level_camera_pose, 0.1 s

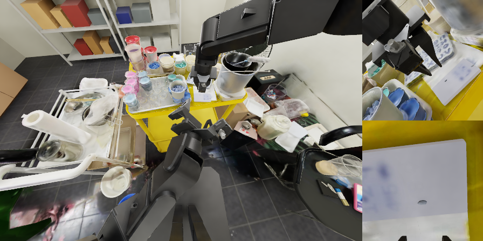R 95 367 380, 3 100 3, -99 3 15, 21. L 54 277 179, 31 16 94, 71 62 -34, 99. Base. Camera 408, 0 88 48, 100 0 0
R524592345503600503401503515021 L514569295531516594571562466099 B500500500

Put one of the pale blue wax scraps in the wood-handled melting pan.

R525593344502600501401502516021
